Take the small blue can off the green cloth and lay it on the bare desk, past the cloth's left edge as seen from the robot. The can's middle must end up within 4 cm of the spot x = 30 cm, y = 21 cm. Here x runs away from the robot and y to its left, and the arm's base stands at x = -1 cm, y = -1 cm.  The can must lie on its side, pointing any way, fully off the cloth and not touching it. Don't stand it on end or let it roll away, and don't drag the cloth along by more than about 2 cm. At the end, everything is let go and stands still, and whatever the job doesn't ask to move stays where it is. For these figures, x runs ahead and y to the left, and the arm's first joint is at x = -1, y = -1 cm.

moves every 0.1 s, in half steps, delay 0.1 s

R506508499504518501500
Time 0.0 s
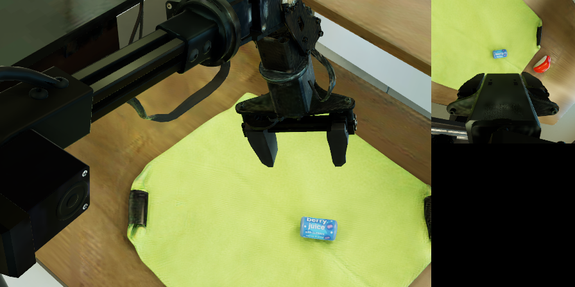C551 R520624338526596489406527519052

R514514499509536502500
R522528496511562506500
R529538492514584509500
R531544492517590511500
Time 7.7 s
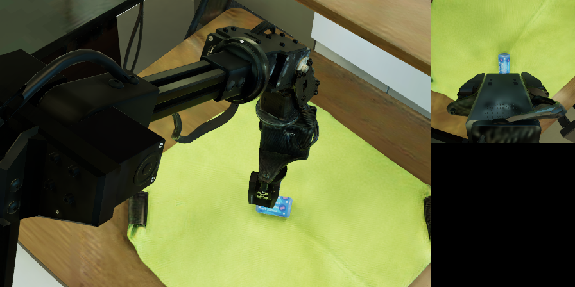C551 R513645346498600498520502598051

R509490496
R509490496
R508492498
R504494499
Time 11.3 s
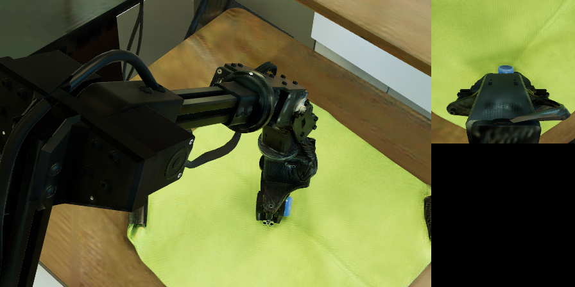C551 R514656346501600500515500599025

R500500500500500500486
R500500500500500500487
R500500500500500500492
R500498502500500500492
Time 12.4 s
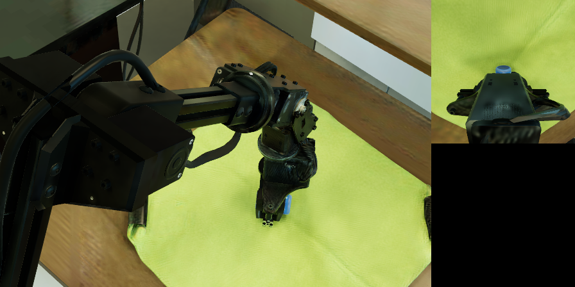C551 R514656346500600498515502599020

R422440555
R396454571504494497490
R391470574504492497490
R391486574504492497490
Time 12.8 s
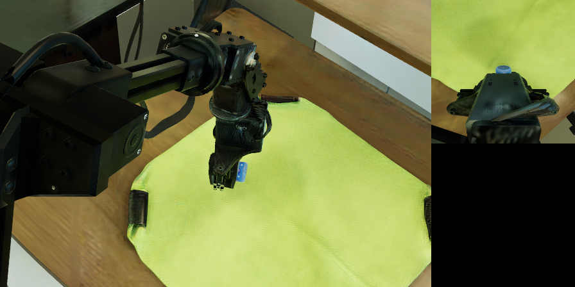C551 R500649353499600497518503598020

R391496574502494498490
R397508566502494498490
R404524559500492500490
R433526540500494500490
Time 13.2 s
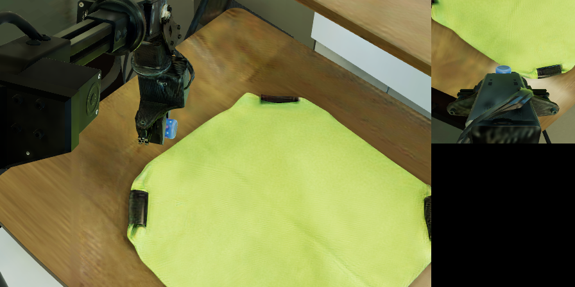C551 R481649366500600499518501598020

R457524527
R478512513
R489502508
R493496507
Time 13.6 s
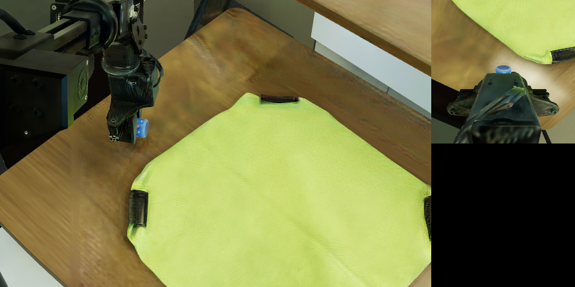C551 R475653369499600497516503599020

R493496507
R493496507
R495496505
R498498502
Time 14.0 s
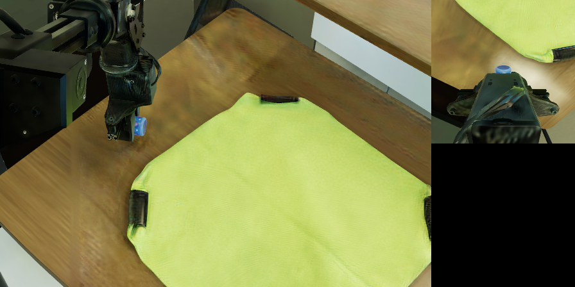C551 R474653370500600498516502599020

hold
hold
R502508498
R503514495
R504520491
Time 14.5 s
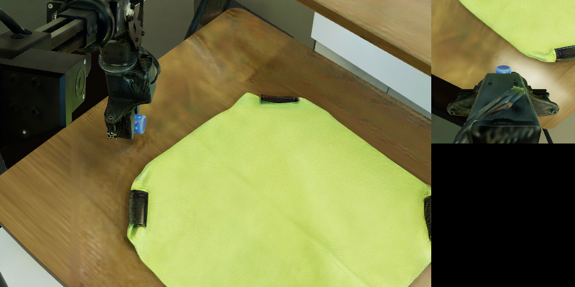C551 R474653371500600500516500599020

R506520489
R506518489
R505520487
R506522489
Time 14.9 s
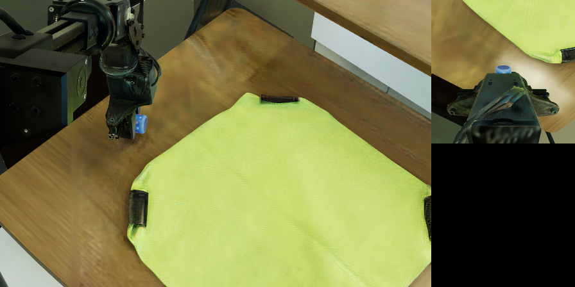C551 R474654372500600502516498599020

R504522489
R504516489
R504512489
R504508489
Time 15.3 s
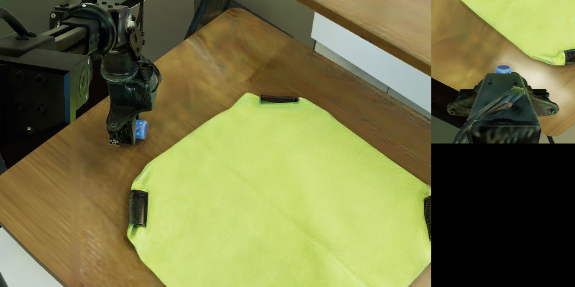C551 R474656371500600502516498599020

R503508487
R504508489
R504508489
R503504495
R503504495
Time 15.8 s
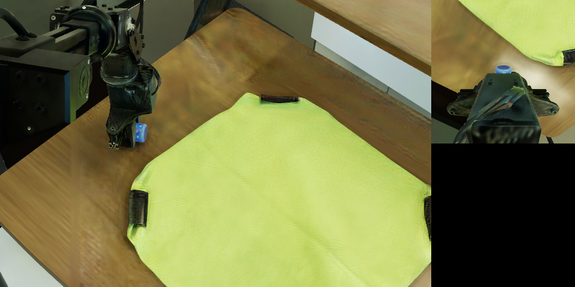C551 R474657371500600501516499599020

R501502496
R502502498
R502504498
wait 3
R502502498500500500533
R502500498500500500533
R500498502500500500523
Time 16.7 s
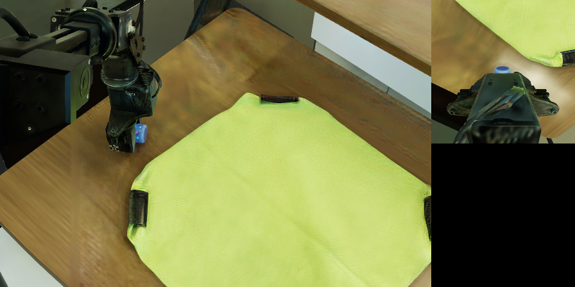C551 R474657370500600501516499599037

R498500500498500500506
hold
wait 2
R496484509
R493466516
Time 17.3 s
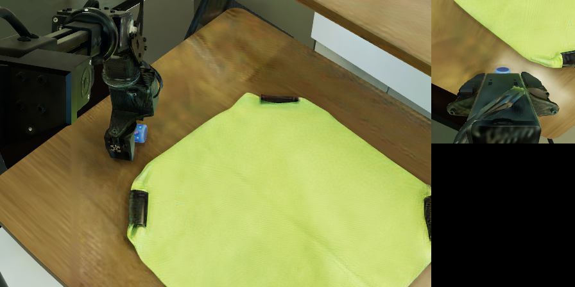C551 R474657370500600500516500599051

R494446511
R495426513
R495412505506498499500
R494400501510498498500
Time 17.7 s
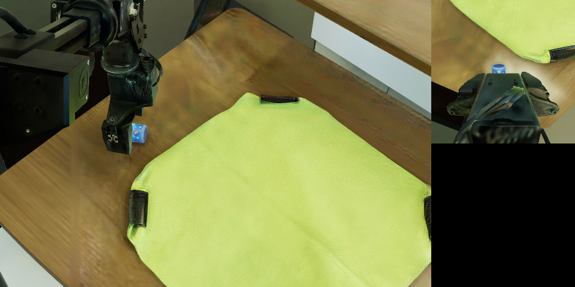C551 R474651369499600494517506598051

R493412495510498498500
R490428492508498498500
R493454495506498499500
R494474501
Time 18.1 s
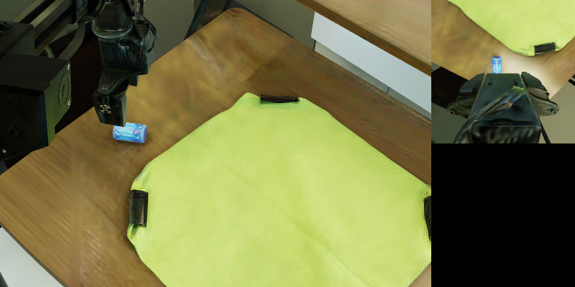C551 R474638367500600497517503599051

R493486504
R493488504
R493486504
R493486504
R495488503
R498494500
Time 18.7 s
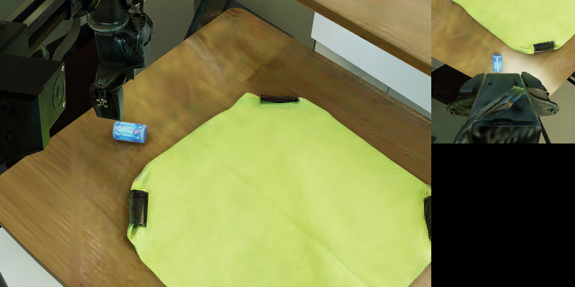C551 R474636368500600498516502599051

hold
hold
hold
hold
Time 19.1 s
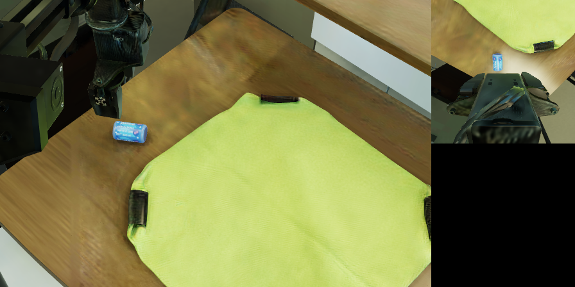C551 R473636368500600499516501599051

hold
hold
hold
hold
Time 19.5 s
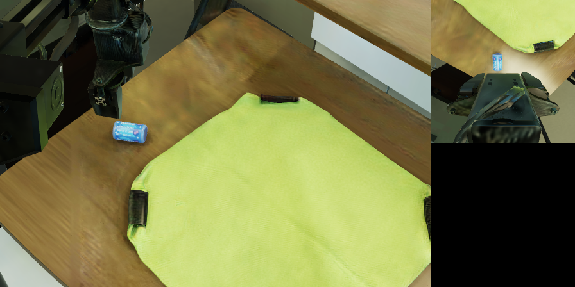C551 R473636368500600499516501599051

hold
hold
hold
hold
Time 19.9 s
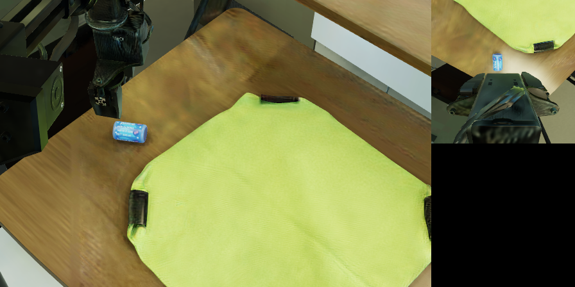C551 R473636368500600499516501599051

hold
hold
hold
hold
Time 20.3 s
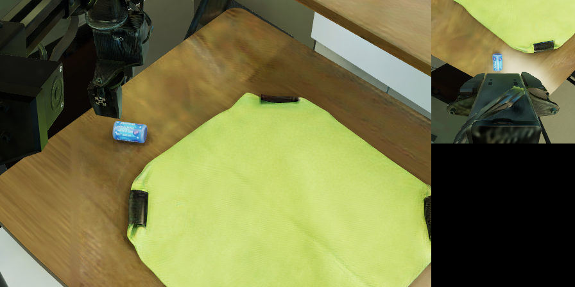C551 R473636368500600499516501599051

done
